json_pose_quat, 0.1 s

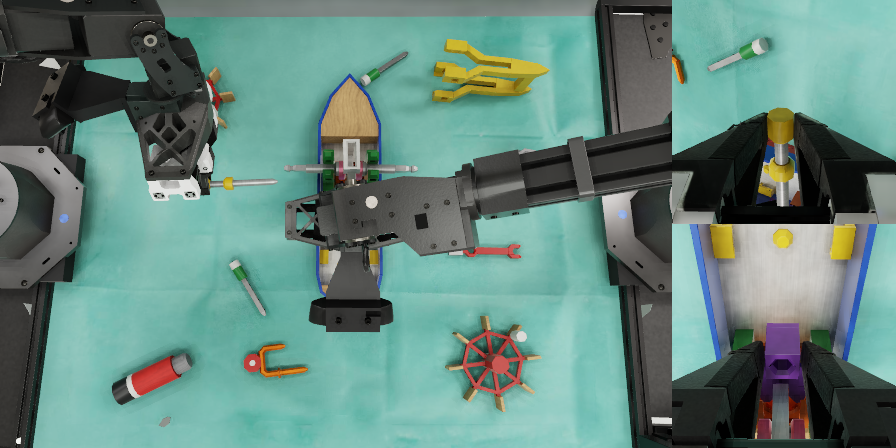R -15 -11 76, 14 0 -99, 0 100 0, 17. L 21 169 148, -39 2 -92, 92 7 -39, 13. Camera -133 2 687, 19 1 -98, 1 -100 -1
{"right": {"position": [-0.015, -0.011, 0.076], "rotation": [0.072, -0.001, 0.997, 0.001], "gripper": 0.017}, "left": {"position": [0.021, 0.169, 0.148], "rotation": [0.153, -0.671, -0.714, 0.131], "gripper": 0.013}}

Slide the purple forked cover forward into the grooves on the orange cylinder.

{"right": {"position": [-0.011, -0.011, 0.076], "rotation": [0.073, 0.004, 0.997, 0.000], "gripper": 0.002}, "left": {"rotation": [0.154, -0.670, -0.714, 0.131], "gripper": 0.000}}
